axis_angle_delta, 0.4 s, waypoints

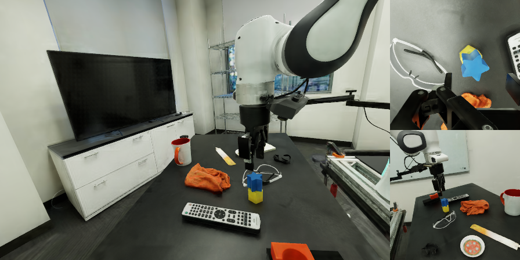R 388 34 127, 0 0 -100, 46 89 0, 70. Camera 425 455 360, 28 -92 -28, -96 -25 -12

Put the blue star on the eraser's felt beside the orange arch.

position: 0.4 0.2 -6.4; rotation: 0.14 0.89 -0.44 0.2; gripper: 7.0
